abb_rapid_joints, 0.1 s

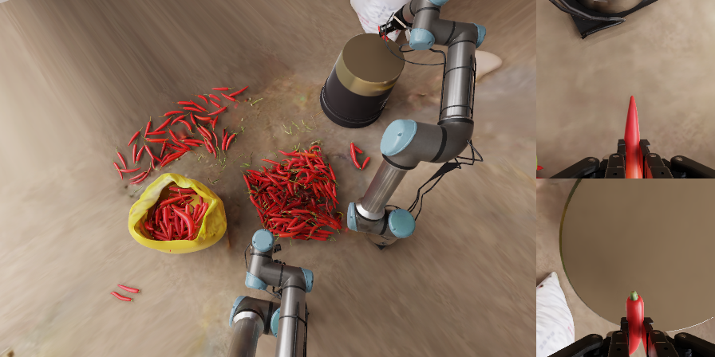R joints 41 -64 56 -104 -76 -31, 651 -744 413, 42 -12 -90, 26 96 0, 17. L joints 42 -114 145 -117 -92 -21, 251 205 85, -8 4 -100, 46 89 0, 17. Camera 200 232 1328, 24 -19 -95, -61 -79 0
T_ROB_R: MoveAbsJ [41.4,-64.0,56.0,-104.1,-76.1,-30.7], vmax, fine, tool0;
T_ROB_R: g_MoveTo 16.9;
T_ROB_L: MoveAbsJ [41.9,-113.7,145.5,-116.7,-92.0,-20.9], vmax, fine, tool0;
T_ROB_L: g_MoveTo 16.6;

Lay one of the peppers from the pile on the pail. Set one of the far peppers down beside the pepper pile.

T_ROB_R: g_MoveTo 17.2;
T_ROB_L: MoveAbsJ [35.7,-114.7,147.2,-117.0,-92.7,-23.1], vmax, fine, tool0;
T_ROB_L: g_MoveTo 16.7;
